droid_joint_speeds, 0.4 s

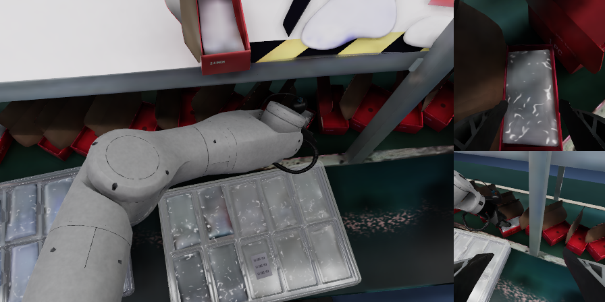R joints -132 -63 167 -128 16 49 83, 251 -402 353, 74 33 -59, 38 -92 -3, 82. L joints 17 -96 26 -56 -114 22 27, 510 -172 69, 44 -32 -84, -61 -80 -1, 60. Camera 109 30 877, 40 -3 -92, -9 -100 0

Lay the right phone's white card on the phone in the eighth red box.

[0.00, 0.00, 0.00, 0.00, 0.00, 0.00, 0.00, 0.00, -0.08, 0.66, -0.18, -1.42, -0.21, -0.26, 0.89, 0.29]
